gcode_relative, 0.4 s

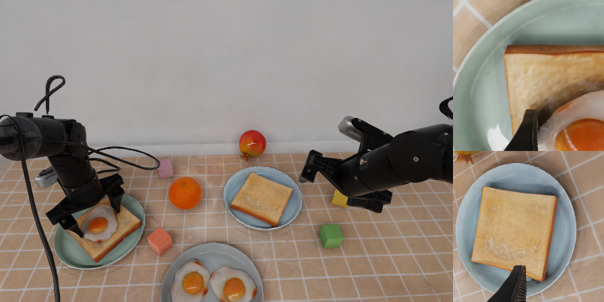R 356 -175 137, 48 17 -86, -28 -90 -33, 96. L 360 290 33, -2 1 -100, 72 -69 -2, 75. Camera 18 22 544, 73 -1 -68, -1 -100 1

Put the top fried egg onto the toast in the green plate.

T1 G91 G1 X0.0 Y0.0 Z0.0 A0.0 B0.0 C0.0 S96.8
T2 G91 G1 X0.4 Y0.0 Z-1.2 A0.0 B0.0 C0.0 S70.3
